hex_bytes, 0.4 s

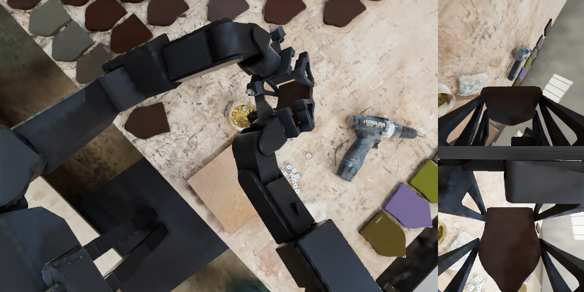R 169 649 151, 61 55 58, 65 -76 3, 99. L 176 655 203, 71 61 -35, 66 -75 3, 92. Camera 819, 0 100 10, 100 0 0

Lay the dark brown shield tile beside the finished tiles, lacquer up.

80C8147FB80381C7F73CD8008008008008008003C9
